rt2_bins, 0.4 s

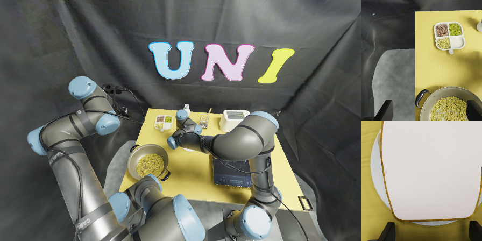R 522 52 26, 4 -4 -100, -99 15 -4, 88. L 375 365 420, 47 -1 -88, -2 -100 0, 88. Camera -119 25 962, 67 4 -74, 9 -100 2

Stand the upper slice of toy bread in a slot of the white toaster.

0 127 124 128 128 128 128 0 128 128 128 128 128 128 0
